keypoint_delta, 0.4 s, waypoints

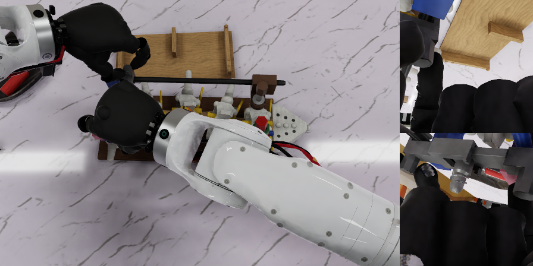R -157 578 225, -46 89 0, 62 32 -72, 21, tips -14 -128 206, -6 -152 199, -24 -125 103, -9 -127 94, 10 -120 89. L -132 573 333, 37 85 -37, 65 5 76, 10, tips 5 150 190, 4 160 183, -15 136 94, 0 135 82, 16 126 79. Camera 700, -2 93 36, 100 2 0

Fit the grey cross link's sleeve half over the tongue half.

R501499503497498504502501497t500500500i500501500 L500500500493499494506500508t499500501i500500500
